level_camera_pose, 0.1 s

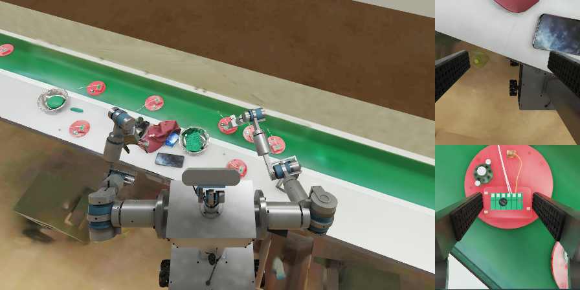R 101 1350 843, -16 91 39, 93 1 36, 63. L -413 1223 596, 2 100 -2, 100 -2 1, 93. Camera 1364, 1 88 47, 100 -2 0
R525838461484591539593501536063 L397806399502600498600498501093

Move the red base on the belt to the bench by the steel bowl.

R525834461483590540593502536046
